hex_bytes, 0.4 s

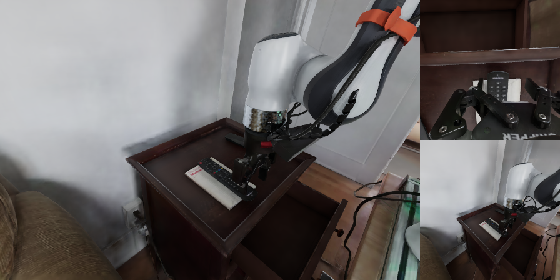R 136 364 383, 4 100 -7, -74 -2 -67, 79. Camera 675, 4 52 85, 100 -7 0

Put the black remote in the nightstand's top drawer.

7B37FD7FF7FE7F2807197
